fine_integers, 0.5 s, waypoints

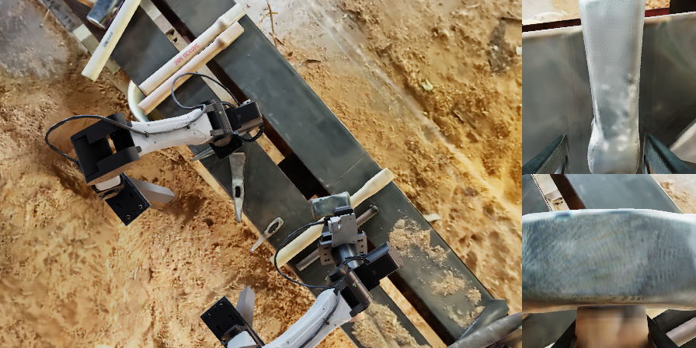R 351 -170 144, 32 61 -73, 89 -46 0, 33. L 284 155 26, 0 0 -100, -9 -100 0, 47. Camera 234 -55 1362, 5 6 -100, 77 -64 0
35078,-16953,14383,-22335,-13499,-8842,3282,28422,15453,2613,31373,-1449,-55,4716

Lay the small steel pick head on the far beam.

35017,-16948,14342,-22191,-13587,-8910,0,28152,15645,1896,31415,-1388,-125,4696
